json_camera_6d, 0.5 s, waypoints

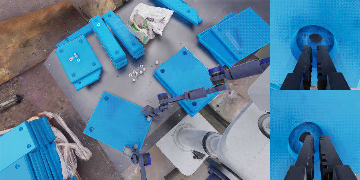R 99 211 1114, -32 35 88, -88 -46 -14, 5. L -13 471 1052, -4 24 97, 92 40 -6, 4. Camera 1196, -1 -24 -97
{"right": {"position": [0.099, 0.211, 1.114], "rotation": [-0.357, 0.815, -0.456, -0.876, -0.462, -0.138], "gripper": 0.005}, "left": {"position": [-0.013, 0.471, 1.052], "rotation": [0.400, -0.885, 0.238, 0.915, 0.398, -0.057], "gripper": 0.004}}

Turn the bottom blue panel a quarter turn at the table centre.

{"right": {"position": [0.099, 0.212, 1.119], "rotation": [-0.355, 0.816, -0.457, -0.878, -0.459, -0.138], "gripper": 0.004}, "left": {"position": [-0.013, 0.473, 1.059], "rotation": [0.401, -0.885, 0.235, 0.915, 0.401, -0.051], "gripper": 0.003}}
